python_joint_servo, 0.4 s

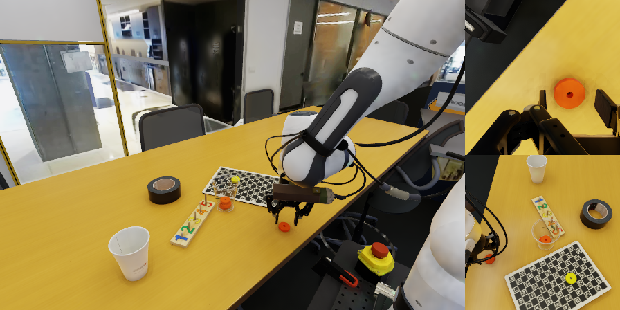R joints -8 -7 -5 -163 -2 157 43, 353 -79 32, 0 0 -100, 81 59 0, 55. Camera 106 463 527, 60 -68 -43, -74 -67 2
arm.servo_j([-0.147, -0.122, -0.081, -2.848, -0.035, 2.747, 0.742])
arm.gripper.move(0.055)

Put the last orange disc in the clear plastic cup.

arm.servo_j([-0.145, -0.047, -0.082, -2.833, -0.028, 2.804, 0.735])
arm.gripper.move(0.056)
